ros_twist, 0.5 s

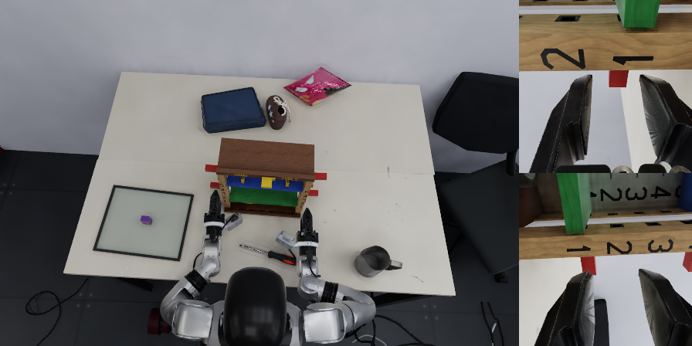R 310 -140 99, 100 0 2, -2 0 100, 34. L 366 138 77, 100 2 1, 1 0 -100, 33. Camera -18 10 1096, 42 -1 -91, 3 -100 2

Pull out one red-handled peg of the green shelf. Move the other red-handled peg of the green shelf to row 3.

right_twist: {linear: {x: 0.049, y: -0.024, z: -0.022}, angular: {x: -0.01, y: -0.01, z: -0.13}}
right_gripper: {position: 0.034}
left_twist: {linear: {x: 0.000, y: -0.002, z: 0.000}, angular: {x: 0.00, y: 0.00, z: 0.00}}
left_gripper: {position: 0.034}
